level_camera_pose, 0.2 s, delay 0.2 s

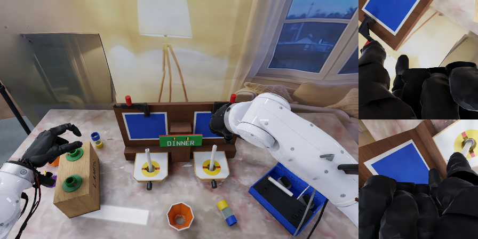R 146 490 413, 6 99 -13, 19 -14 -97, 14, tips -10 -137 176, -9 -164 179, -18 -134 104, -4 -136 98, 14 -135 95. L -302 451 379, 92 -2 38, -38 0 92, 24, tips 11 137 194, 11 171 182, 1 131 108, 14 131 99, 30 132 94. Camera 723, 0 70 71, 100 0 0
R537623353506599487519486403014t500500500i500500500m500500500r500500500l500500500 L425613345592498538462500592024t500500500i500500500m500500500r500500500l500500500

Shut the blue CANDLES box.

R552624354493598481505481402006t503496498i502504498 L424614344594504535465498594025
